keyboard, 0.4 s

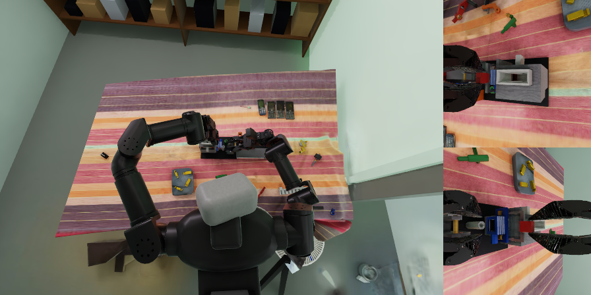R 19 1192 382, -85 53 1, 2 0 100, 29. L -40 1108 386, 26 97 -1, 2 1 100, 20. Camera 1286, -1 96 30, 100 2 0

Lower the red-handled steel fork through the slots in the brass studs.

R> a6 x1 L> f1 x20
